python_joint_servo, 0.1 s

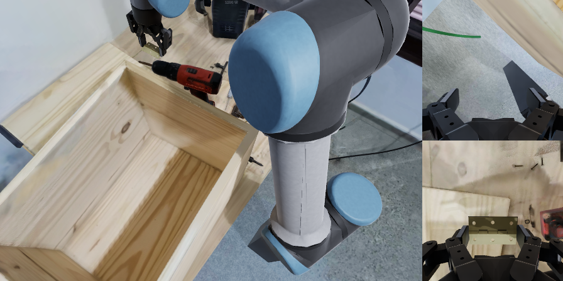R joints -199 -65 84 -111 -86 64, 668 -382 189, 5 5 -100, -99 -12 -5, 61. L joints -204 -116 115 -88 -90 19, 330 305 312, -2 1 -100, -67 -74 1, 85. Camera 163 1 799, 26 -35 -90, -80 -60 1
right.servo_j([-3.480, -1.139, 1.469, -1.929, -1.504, 1.111])
right.gripper.move(0.061)
left.servo_j([-3.558, -2.023, 2.014, -1.542, -1.572, 0.324])
left.gripper.move(0.085)

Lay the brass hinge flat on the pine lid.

right.servo_j([-3.439, -1.013, 1.424, -2.019, -1.501, 1.275])
right.gripper.move(0.021)
